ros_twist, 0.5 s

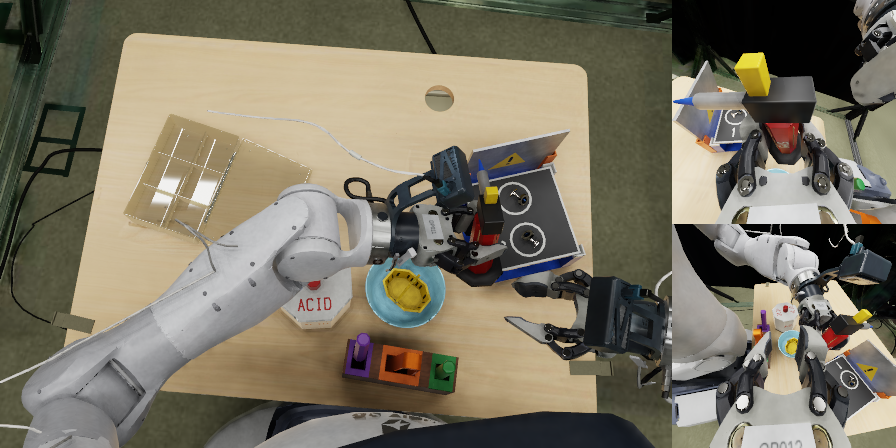R 275 -140 274, 16 95 -26, 99 -15 4, 33. L 373 -133 208, 11 -98 -19, -94 -17 30, 34. Camera 125 50 1030, 29 2 -96, 8 -100 0

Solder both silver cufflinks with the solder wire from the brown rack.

right_twist: {linear: {x: -0.068, y: 0.009, z: -0.093}, angular: {x: 0.20, y: -0.05, z: 0.02}}
right_gripper: {position: 0.032}
left_twist: {linear: {x: 0.000, y: 0.000, z: 0.000}, angular: {x: 0.00, y: 0.00, z: 0.00}}
left_gripper: {position: 0.000}
